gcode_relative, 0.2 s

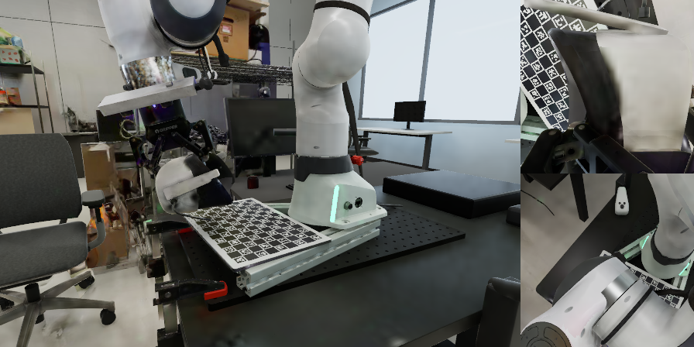R 290 -26 147, -24 0 -97, 92 -31 -23, 81. Camera 349 528 273, -36 -91 -21, -93 36 0

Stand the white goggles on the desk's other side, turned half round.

G91 G1 X-0.1 Y40.9 Z-0.3 A1.5 B-0.3 C13.6 S49.6
